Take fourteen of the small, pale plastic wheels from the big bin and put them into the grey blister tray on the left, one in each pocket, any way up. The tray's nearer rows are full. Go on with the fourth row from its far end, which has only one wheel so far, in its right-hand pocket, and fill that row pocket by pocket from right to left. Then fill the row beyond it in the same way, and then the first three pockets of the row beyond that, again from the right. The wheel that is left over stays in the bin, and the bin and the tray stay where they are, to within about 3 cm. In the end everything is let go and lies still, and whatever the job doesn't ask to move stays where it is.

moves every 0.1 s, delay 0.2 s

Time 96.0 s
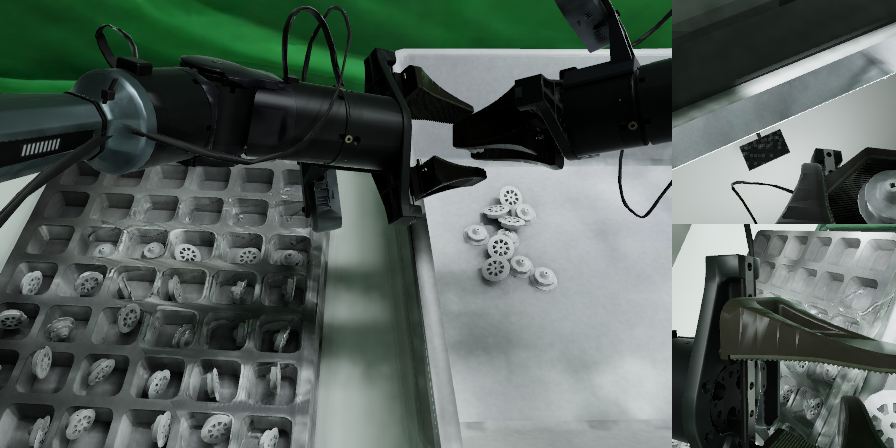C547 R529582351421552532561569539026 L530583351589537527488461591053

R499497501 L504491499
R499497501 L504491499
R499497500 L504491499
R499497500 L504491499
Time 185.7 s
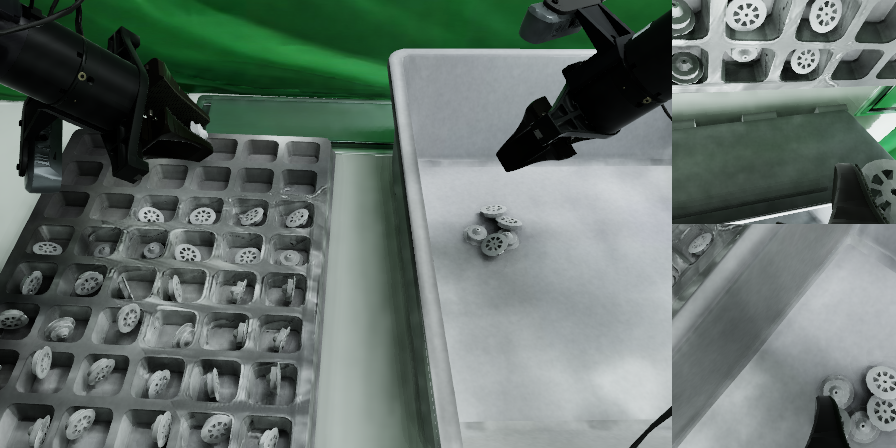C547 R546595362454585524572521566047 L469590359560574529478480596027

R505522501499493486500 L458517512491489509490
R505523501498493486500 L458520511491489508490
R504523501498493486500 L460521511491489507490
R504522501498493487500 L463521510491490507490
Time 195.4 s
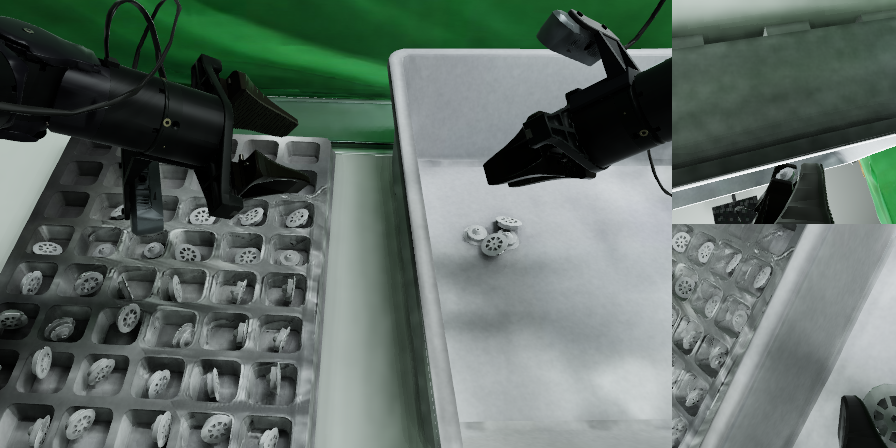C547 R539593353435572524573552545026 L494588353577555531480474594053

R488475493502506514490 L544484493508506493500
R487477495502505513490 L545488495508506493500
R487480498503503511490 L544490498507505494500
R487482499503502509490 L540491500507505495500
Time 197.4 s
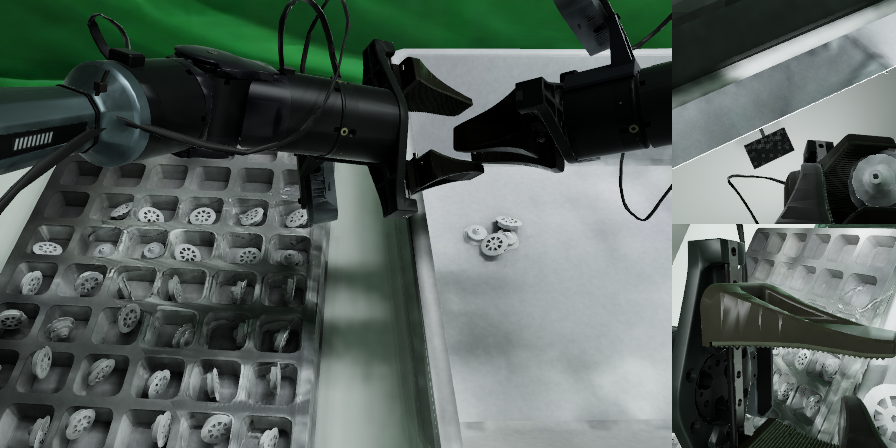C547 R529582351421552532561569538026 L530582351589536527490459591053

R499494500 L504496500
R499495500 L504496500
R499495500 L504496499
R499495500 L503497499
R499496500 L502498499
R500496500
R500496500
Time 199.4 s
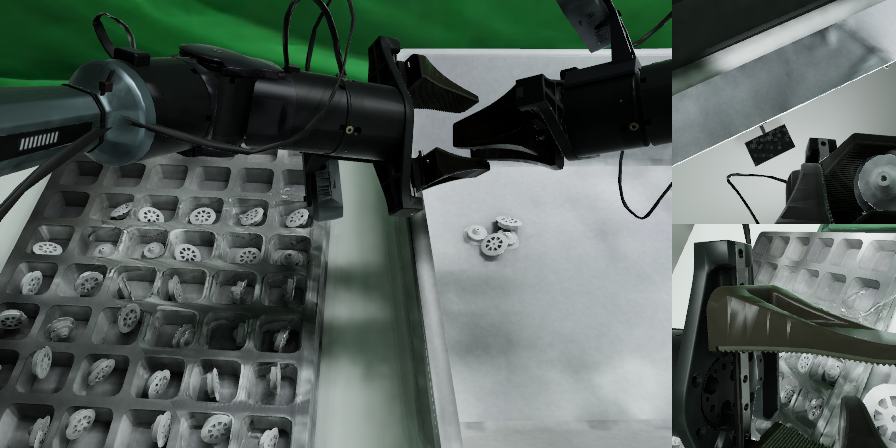C547 R529581351421551532561569539026 L531581351590535527490458590053

L499502500
L499502500
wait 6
R500500499500500500508 L499501500500500500460
L498501500500500500460
L499501500500501500468
L500500499499501500484
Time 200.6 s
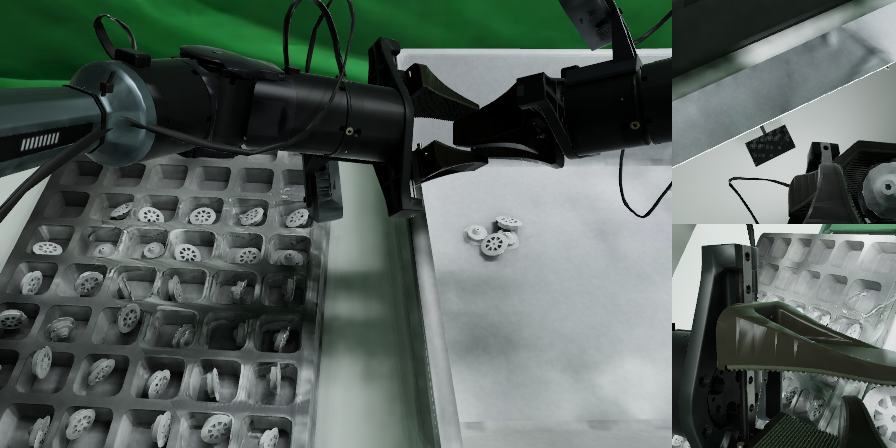C547 R529581351420551533561569540026 L531581351590535527490458590031

L500500499499500499485
L500500499499500499485
R501500500500500500522
R501500500500500500522 L499500499
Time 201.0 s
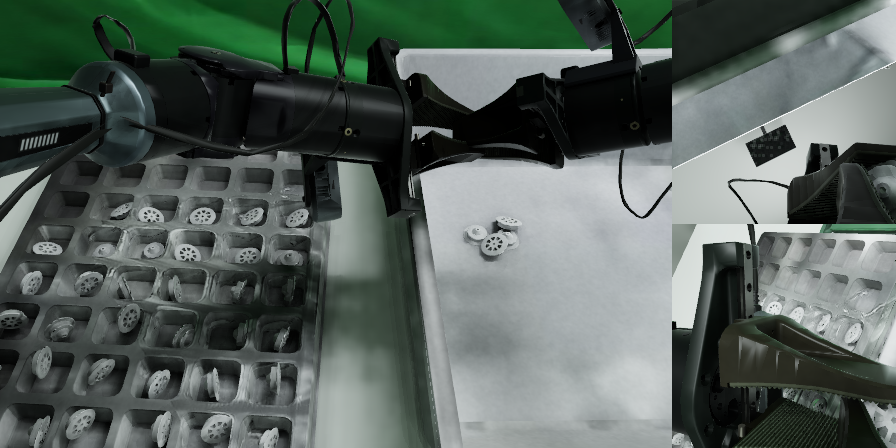C547 R529581351420551533560569540026 L531581352590535527490457590023

R509499499499502500512 L488498497498499500490
R517498497498504499500 L478495495498497501490
R522502500495505497500 L466492496497496502490
R522508502491506494500 L460488497497495502490
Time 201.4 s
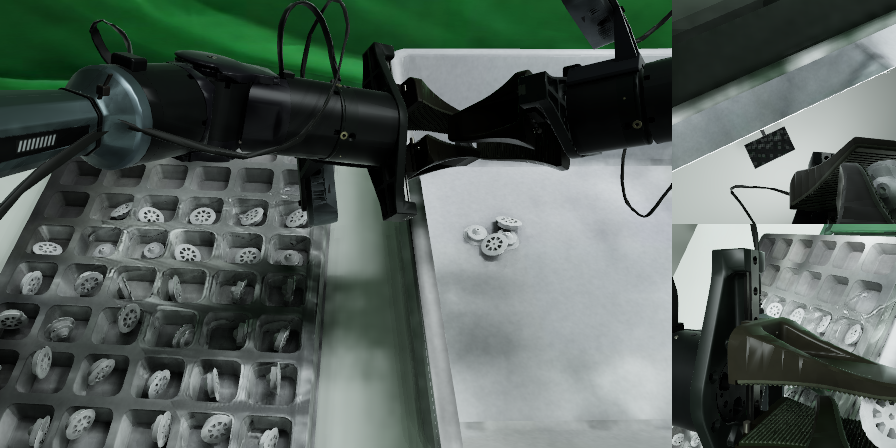C547 R530580351421551534561569540047 L529583351589536527489459591023

R521514503488505493500 L456489498496495503490
R516511502491503494500 L468492497497497503490
R514513503491503494500 L468495498497497503490
R512517505489503493500 L465498499496497504490
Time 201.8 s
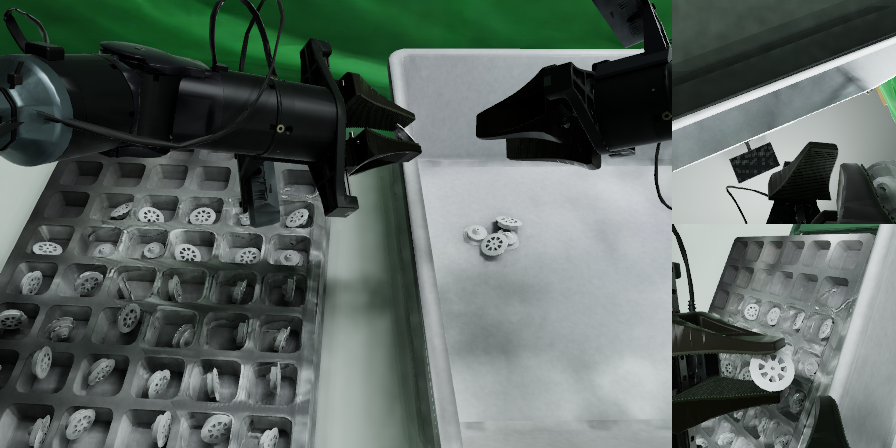C547 R536580351425557535566568531047 L516582352586540532484462591023

R513519506488504491500 L460499499495496505490
R511518504490503493500 L469498500496497504490
R510518504490503493500 L469499501496497504490
R509519505489503492500 L465500502495496505490
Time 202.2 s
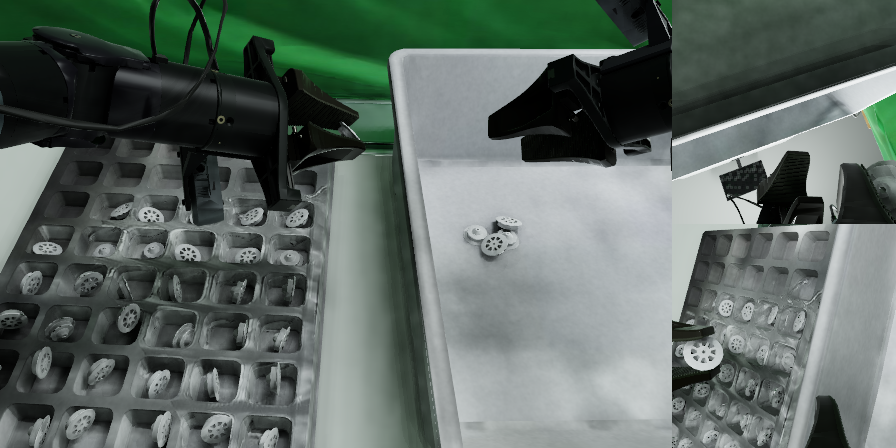C547 R540583353431564533572565523047 L504582353582546534481466592023

R510520505488504490500 L460501501494496506490
R508518503490503492500 L469500501496496505490
R507518503491504492500 L469501502495496505490
R507519504491505491500 L466501504495496506490
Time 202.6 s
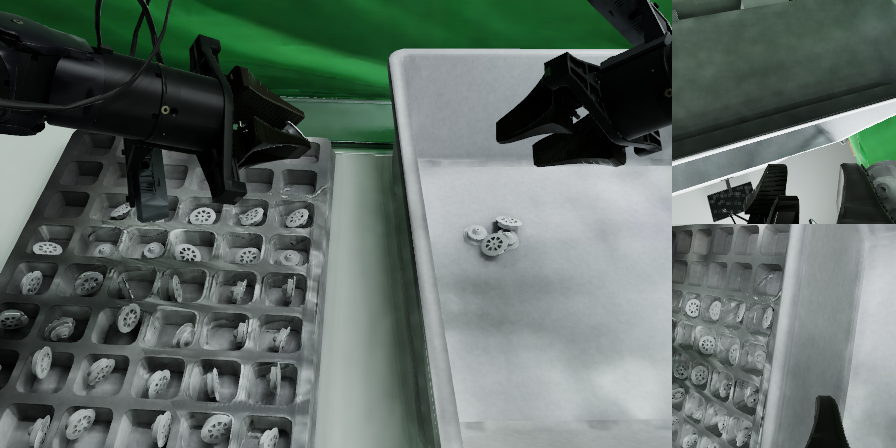C547 R543586355438572530578561514047 L492584355578552535477471593023

R508520505490506490500 L461502505493495507490
R507517503492504492500 L469499505496496506490
R507518503492504492500 L468501505495495507490
R507518504492505491500 L465504506494495507490
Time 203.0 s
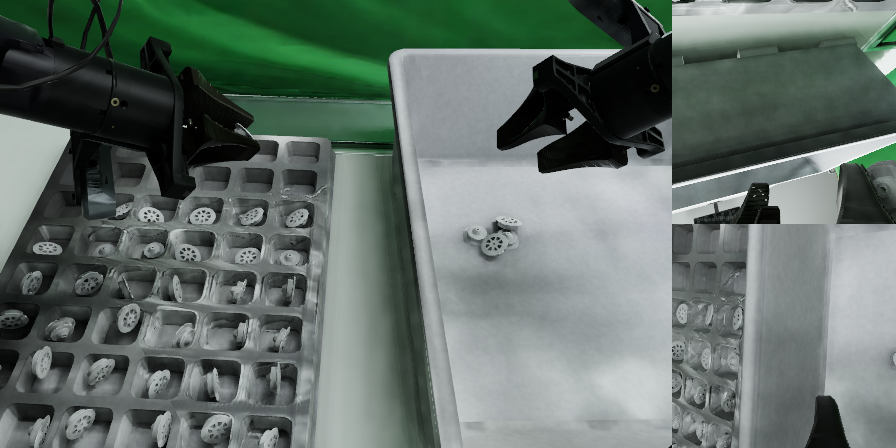C547 R544589356445579527583555506047 L481586357572559536474475593023

R508520505491507489500 L460506508493494508490
R507518503493506491500 L468505507494495507490
R508518503493506491500 L468508506494494507490
R508519503493506490500 L465510507493494508490
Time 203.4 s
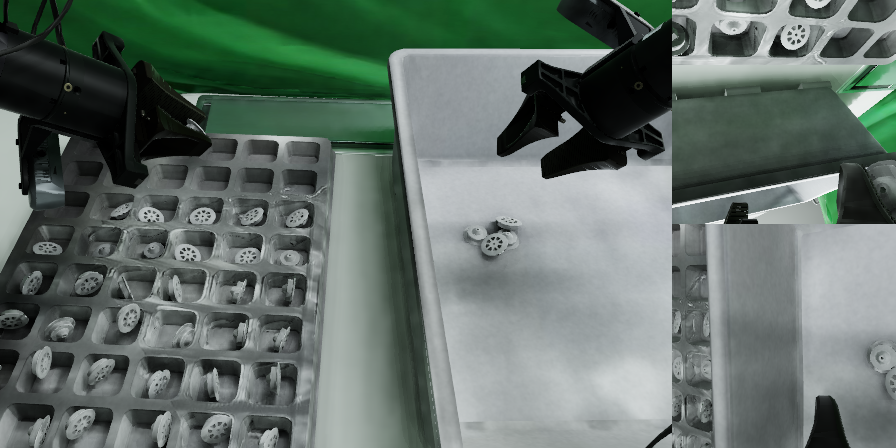C547 R546592357453585524587548498047 L469588359566566536470479593023

R508520505493507489500 L460511508492493509490
R507517503494506491500 L468509507493494507490
R507518503494506490500 L467510507493493507490
R507519504495507489500 L465512507492493507490
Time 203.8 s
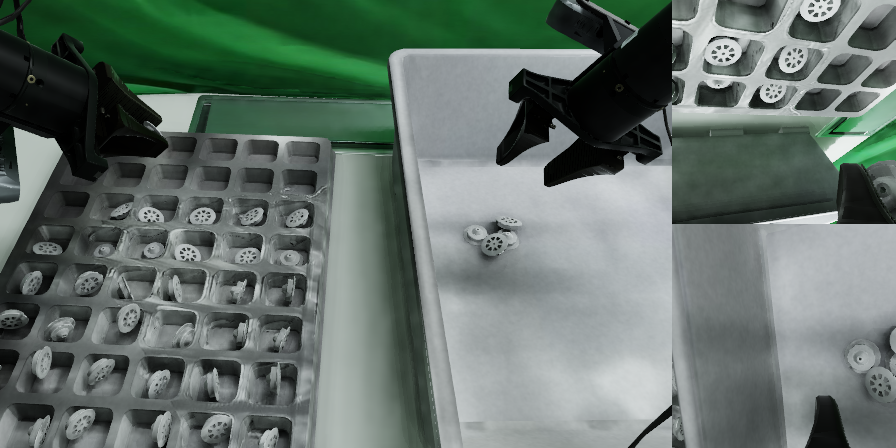C547 R547596358462590522591540491047 L458591361558574536465483592023

R507521505494508488500 L460514508492492508490
R507518503495507491500 L468511506493494507490
R507519503495507490500 L468513506493493507490
R507520504496507489500 L467516507493493507490
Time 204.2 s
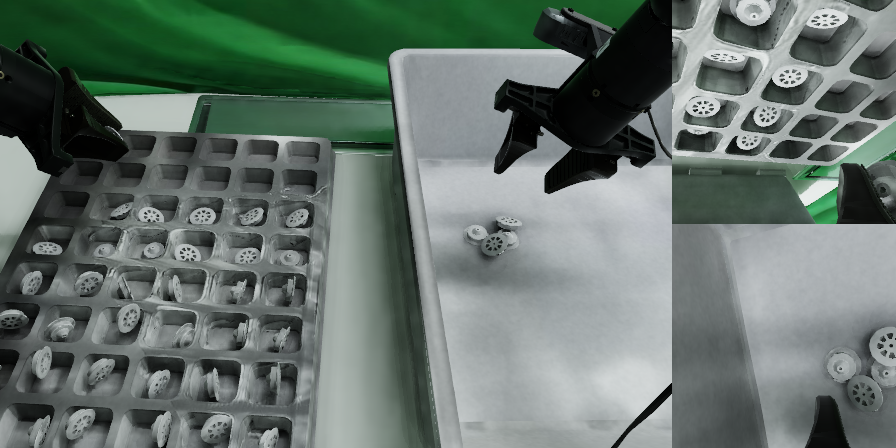C547 R548600359473594520594531483047 L447595364550580534459487590023

R507521505496508488500 L465517507492492507490
R507520503496507490500 L469515505493493506490
R506519503497506492500 L476514504494495505490
R506517503497505493500 L482513503495496504490
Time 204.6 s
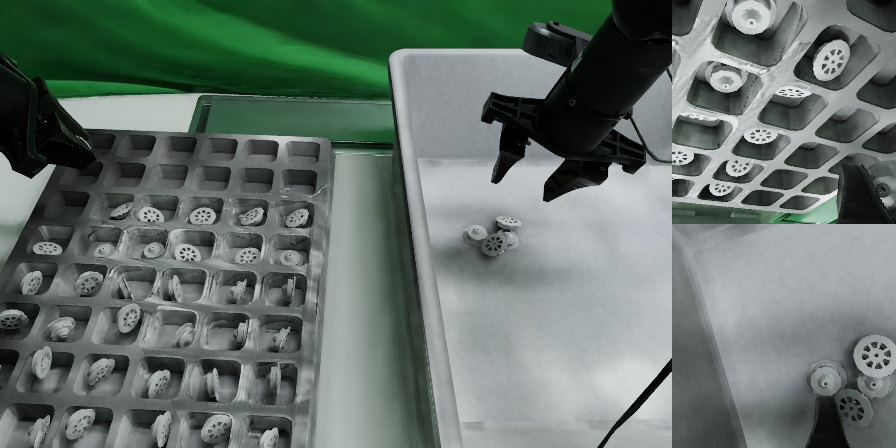C547 R548604360483597519595522476047 L437601366542585531453491588023

R505516503498504493500 L485513503495497504490
R505515503498504493500 L487511502496497503490
R505513502498503494500 L488509502497497503490
R505511502498503495500 L491505501498498502490
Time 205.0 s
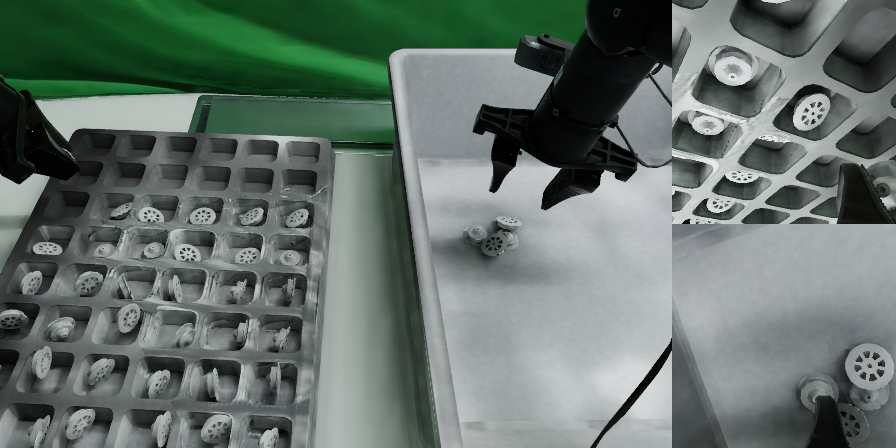C547 R549607361489598518595516472047 L432605367538588527450495587023

R505512501498502496500 L493505501498498502490
R504513501497502497500 L494505501498499502490
R504515502497501497500 L495507501498499501490
R504515502497501497500 L495507501498499501490
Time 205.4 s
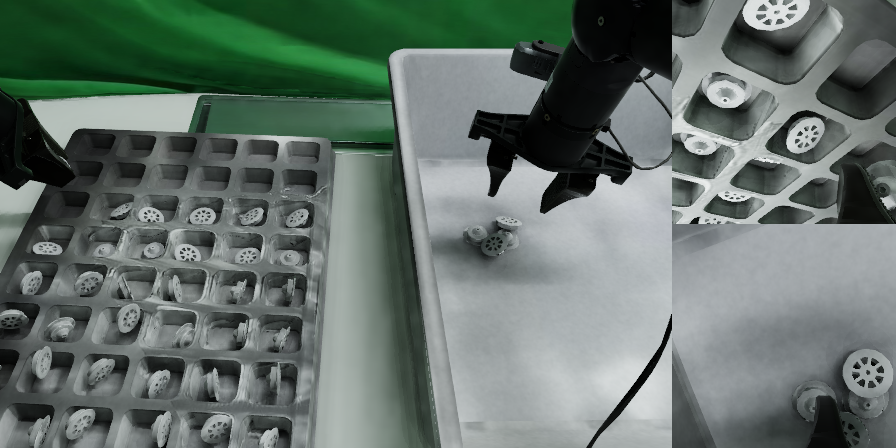C547 R549609361492598517595513470047 L430608367537589526449496586023

R504512501498501497500 L495504501
R504509501498501498500 L496501501
R504507501499501498500 L496499501
R504507500499501498500 L497498501
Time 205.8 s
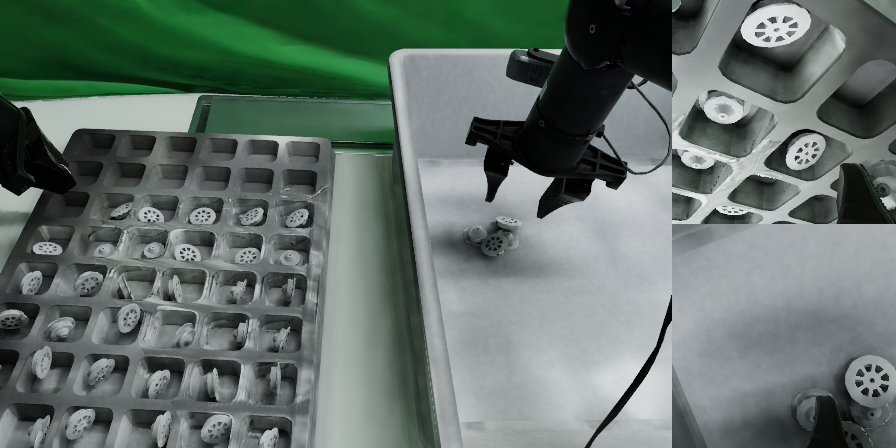C547 R549611362492598516595512470047 L430611367537590524449498586023

R504508500498502498500 L497498501
R504508500498502498500 L497498501
R504507500498501498500 L497499500
R504507500499501498500 L497499500
R503507500499501498500 L497499500
R503507500499501498500 L497499500
R504507500498501498500 L497499500
R504507500498501498500 L497499500
R504507500498502498500 L498499500
R503507500499501498500
R503508500499501498500
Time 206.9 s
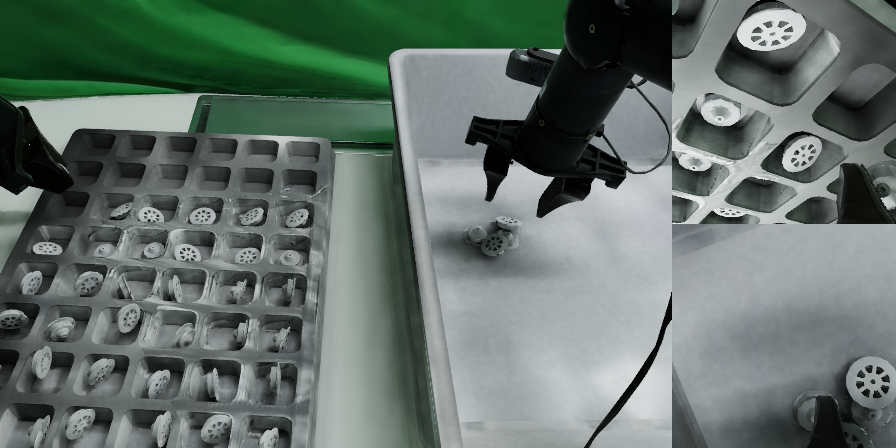C547 R549611362492598516595512470047 L429611368536590524449498586023

R504508500498501498500
R504508499498501497500
R504514500498500497493 L500505501
R503519501497498497493 L501509501
R504521501497497496500 L500512500
R504520501497497496500 L501513500
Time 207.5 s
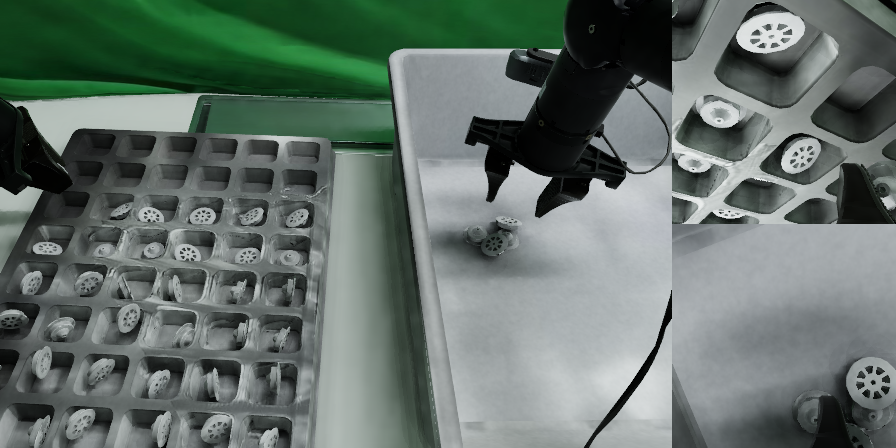C547 R549612362492598516595512470043 L429611367536590524448498586023

R504517502498497497500 L501513501
R503516503499497497500 L501512502
R503515504499497497500 L501511502
R503516504499497497500 L501511501
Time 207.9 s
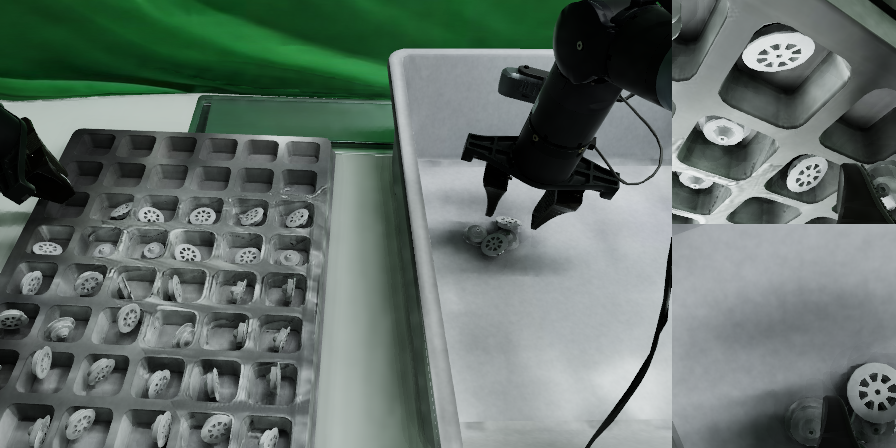C547 R549616361493599512596510473041 L429614367535591522448499586023

R503513504500498497500 L502509501
R503510504 L502506502
R503508504 L502504502
R503507503 L502502502
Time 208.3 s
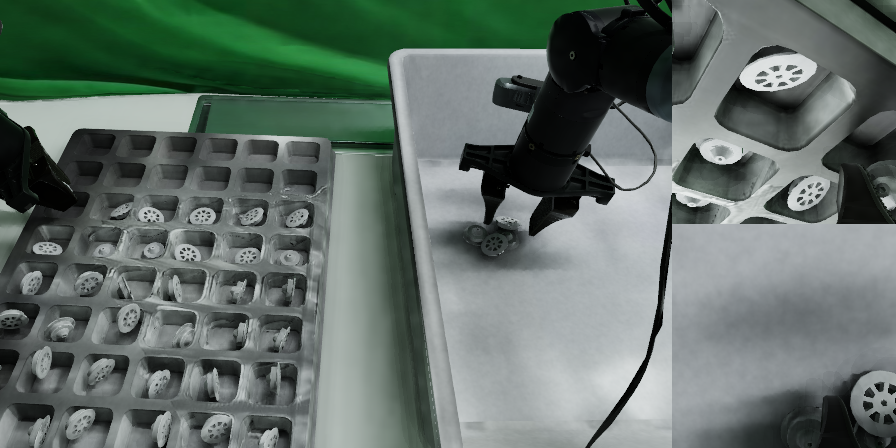C547 R549619361494599511597509476041 L429616367535591522449499586023

R503507503 L502502502
R503507503 L502502502
R503507503 L502502502
R503507503 L502502502
R504507503 L502502502
R504507503 L502502502
R503506503 L502502501
R502505502 L501502501
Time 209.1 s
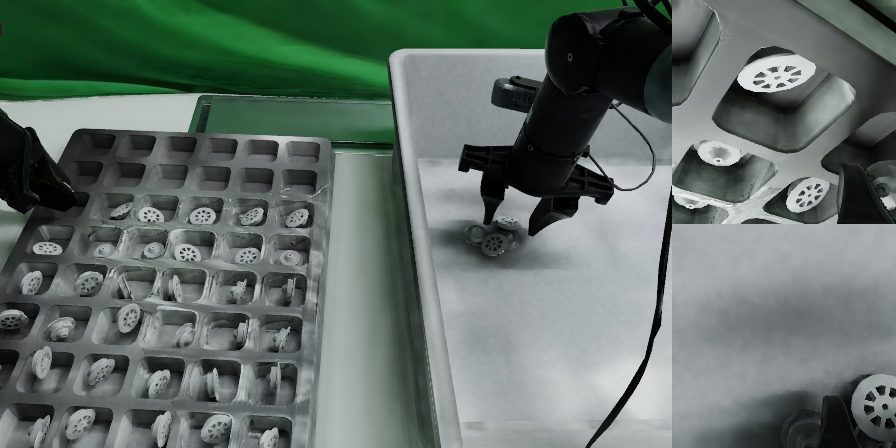C547 R549619361495599511597508476041 L429617367535591523449499586023

R502505502
R502504503
R502505502
R502504502
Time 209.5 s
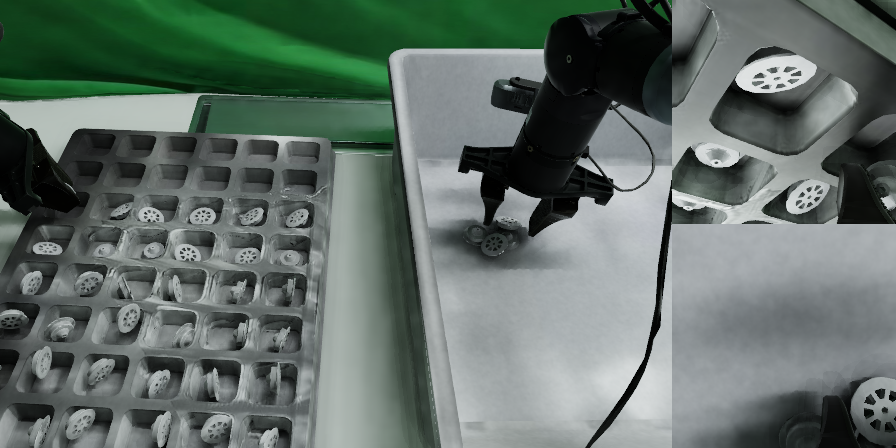C547 R549620362495599511597508476041 L429617367536591523448498586023

R502504502
R502504502
R502504502
R502504502
R502504502
R501502501
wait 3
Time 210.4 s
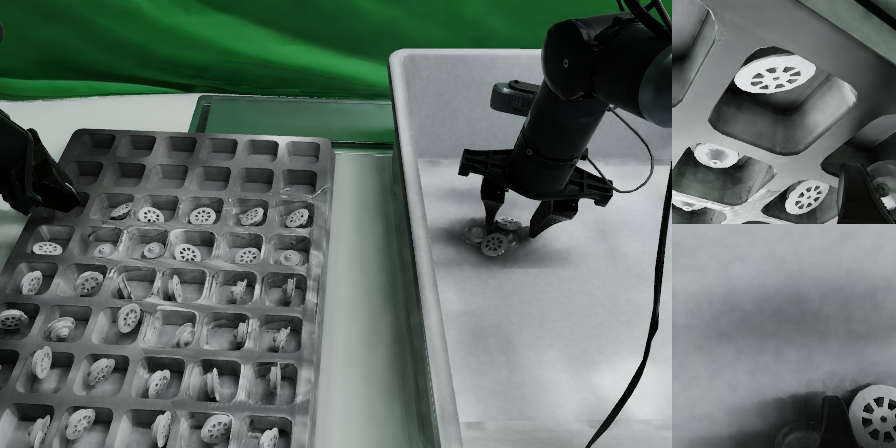C547 R550621362496599511597507476041 L429617367536591523448498586023

R500500501500500500466 L501500500500500500514
R499500501500500500466 L500500500500500500511
R499500501500500500481 L500500500500500500508
R499500500499500500482
R500500500499500500482
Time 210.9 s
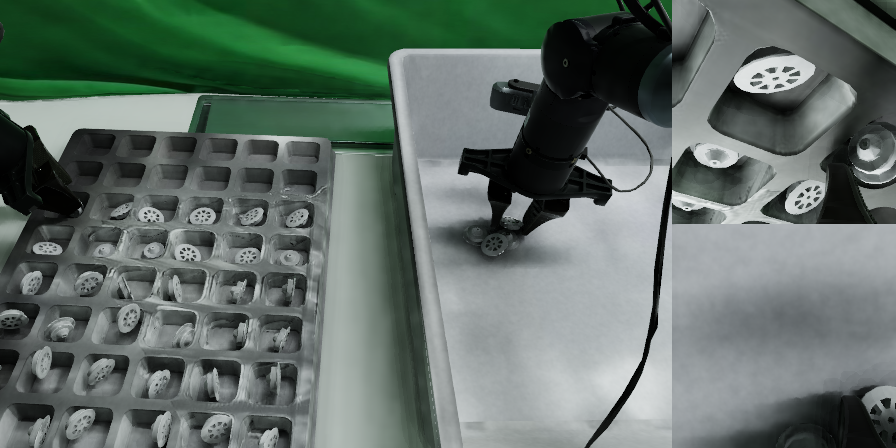C547 R550621362496599512597507477026 L429617367536591523448498586033

hold
R501501498
R501501497
R501501497
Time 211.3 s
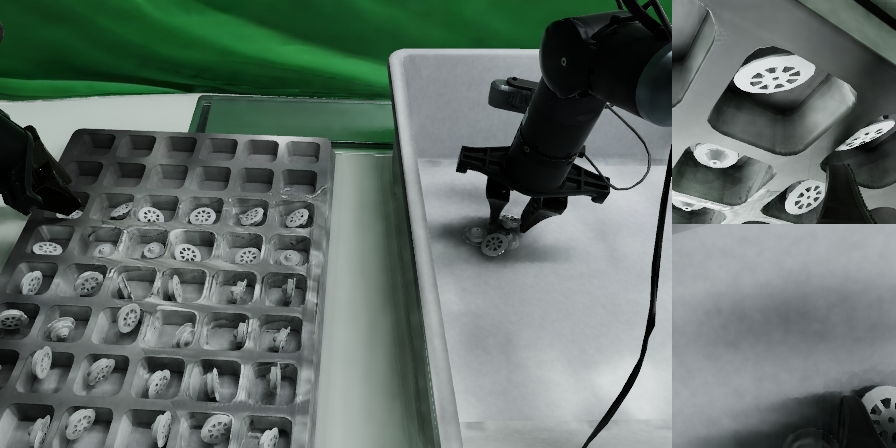C547 R549621363496599512597507477026 L429617367536591523448498586033

R501501497
R501501497
R501501497
R501500497
R501501497
hold
R500491497501500502490 L503490499502500500521
R500482495502499503490 L506479499504501500521
R498472493503496509490 L521465495509504497510
R496464492504493514490 L534453493513506495500
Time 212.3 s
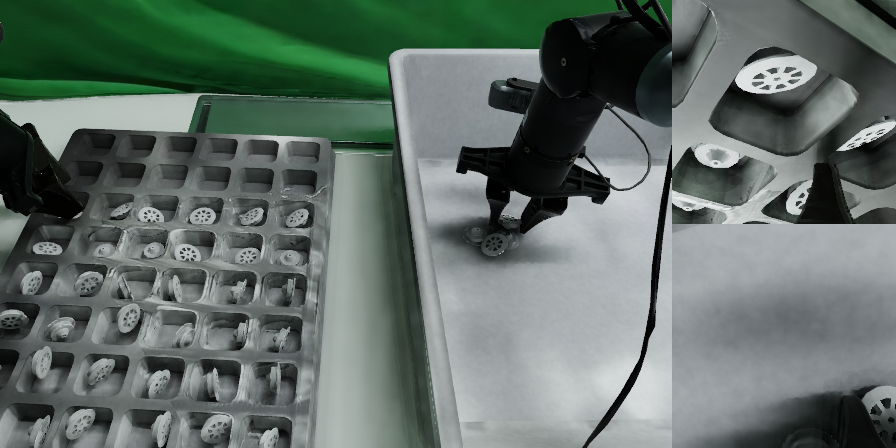C547 R549620363496599512597507477026 L429617367536590523448498586048

R496466493504492516490 L543456492513508493500
R496471495505492515490 L544464492511508492500
R495476496505493513490 L542471492510508492500
R494478495505493513490 L541475491509507492500
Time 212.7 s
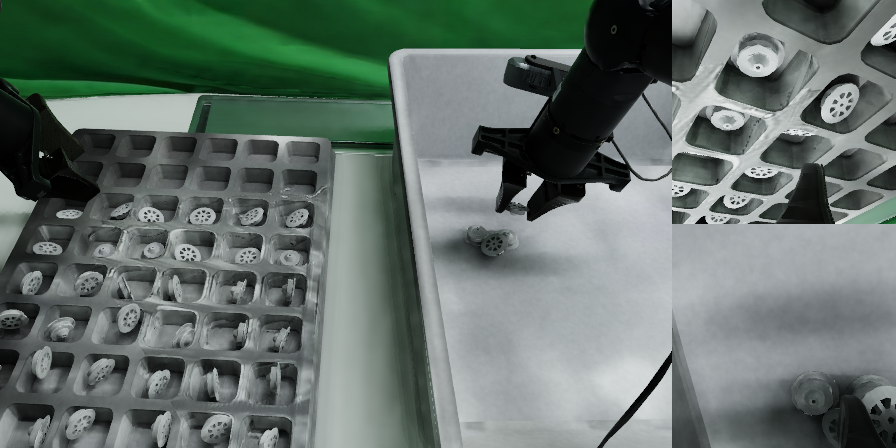C547 R549611360483598514597520484026 L439605365543585531453492588053

R493478495505493513490 L542476491510507492500
R494478495506493513490 L542477491510507492500
R494478496506494513490 L543479491509507492500
R493478496507494513490 L544479490509507492500
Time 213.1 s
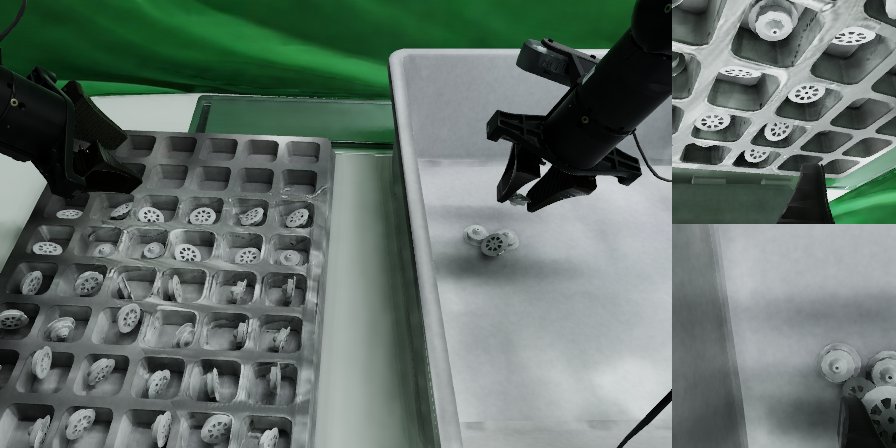C547 R547606358469594515594533493026 L452599362553578534459488590053

R493478495507495513490 L543480490509507492500
R493479495508495513490 L543481490509507492500
R493479495508495513490 L543481490509507492500
R493479495509495513490 L543482490509507492500
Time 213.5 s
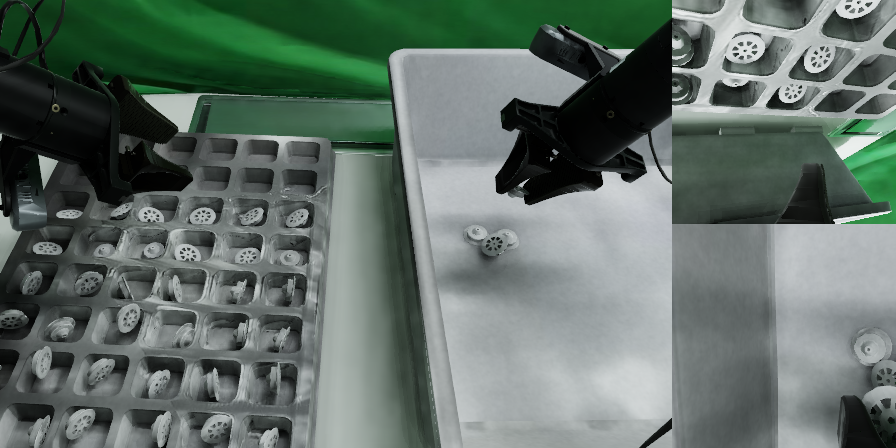C547 R545601356455588517589545501026 L466594358562569536465484592053

R492478495510495512490 L544482490509506492500
R491478495510496512490 L544482490509506492500
R491478495510496512490 L544482490509506493500
R491478495511497512490 L544482490508506493500
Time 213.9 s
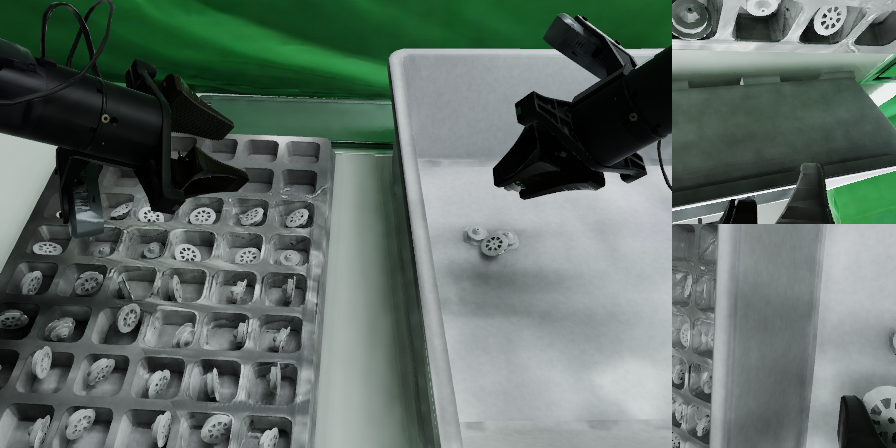C547 R542596353443580520582556510026 L480591355571561536470480593053

R491478495511497512490 L544483491508506493500
R490477496511497511490 L544483491508506493500
R489477497512497511490 L544484492508506493500
R487477498512497510490 L544487493507506494500
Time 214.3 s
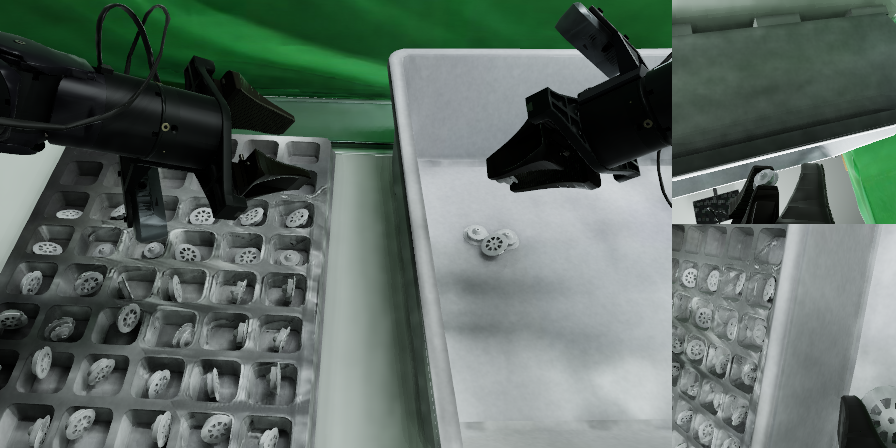C547 R539591351433571524574564520026 L494587353577552536474474593053

R487478498513498510490 L544489494506506494500
R487480500511498509490 L544490496506506494500
R487482501510498507490 L544489498507506494500
R488485502508498506490 L540490500506505495500
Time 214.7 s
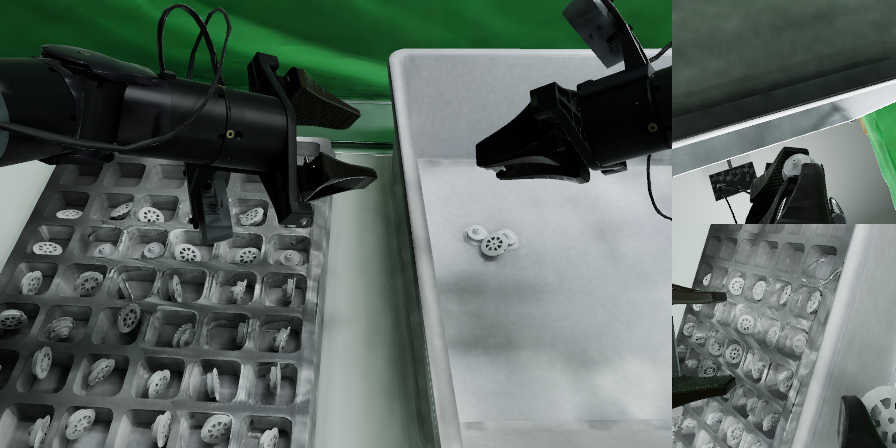C547 R535586350425560528567568530026 L508584350583544534478469593053

R490488501507499505490 L531491500505504496500
R492490501505499504490 L525493501504504497500
R494491501504500503490 L522494502504503498500
R495492501504500502490 L520495502503503498500
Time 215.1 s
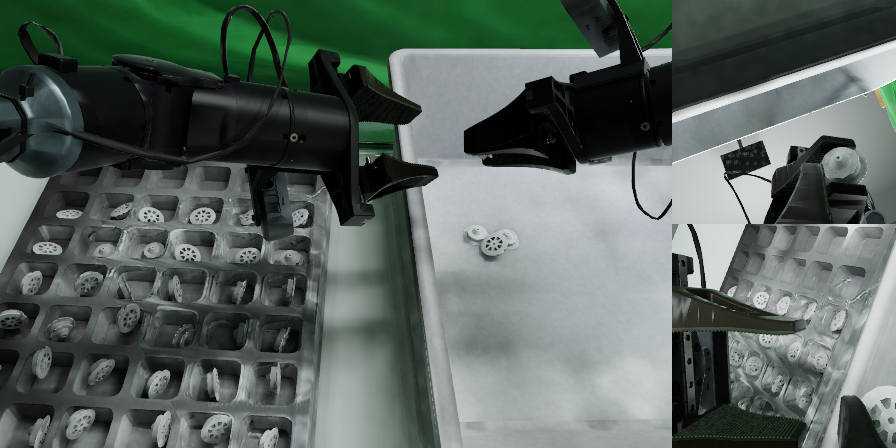C547 R532583351422554531562569536026 L520582350587539532482466592053

R495493501503500502490 L518495502503503498500
R496493501503500502490 L515495501503503498500
R497494501503500502490 L511494501502502498500
R498494501502500502490 L510494500502502499500
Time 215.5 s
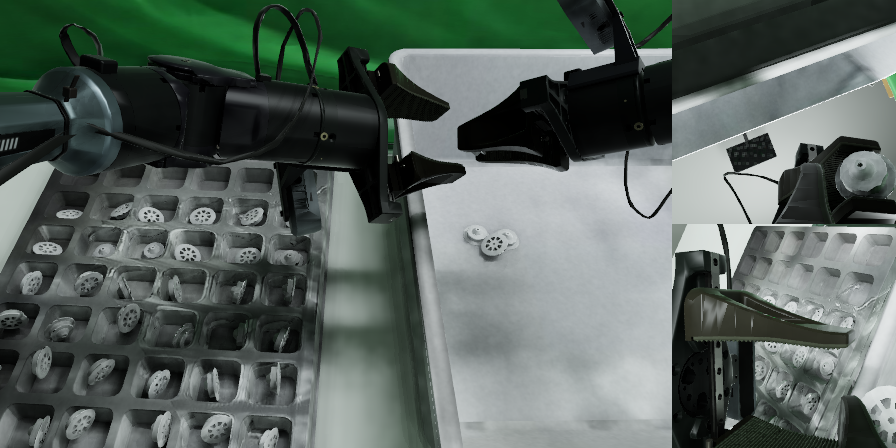C547 R530582351421553531561569538026 L526582351588537530484464592053

R498495501 L511494500502502499500
R499495501 L512495501502502499500
R499495501 L511496501502502499500
R499495501 L508497500
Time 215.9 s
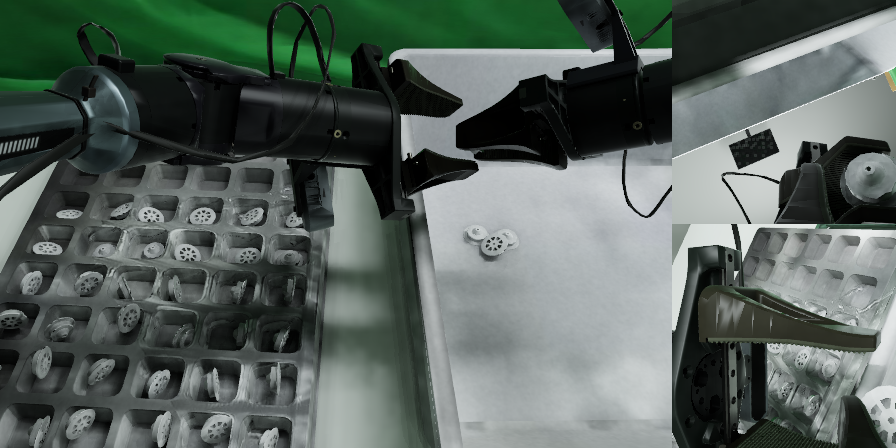C547 R530582351421552532561569539026 L529582351589535530484462591053

R498495500 L505497499
R498495500 L503496499
R499496500 L503495499
R499496500 L503495499
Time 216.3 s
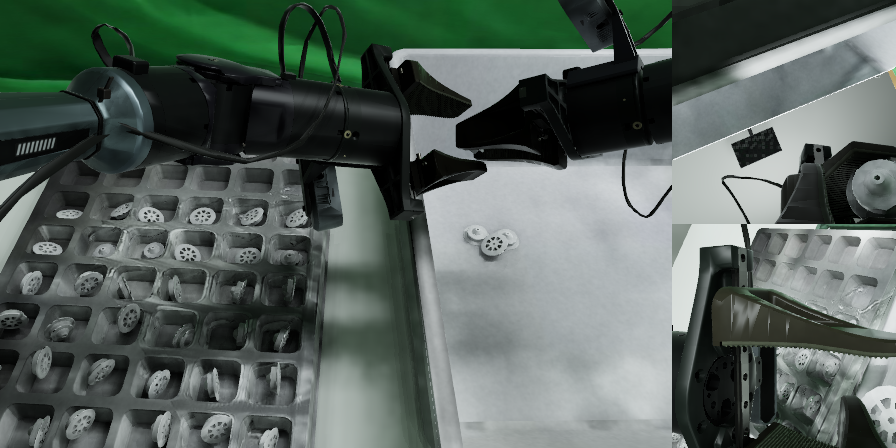C547 R530582351421552532561569539026 L530582352589535529485462591053

R499496500 L503495499
R499496500 L503495499
R499496500 L503495499
R499496500 L503496499
R499497500 L502497499
R500497500 L501498500
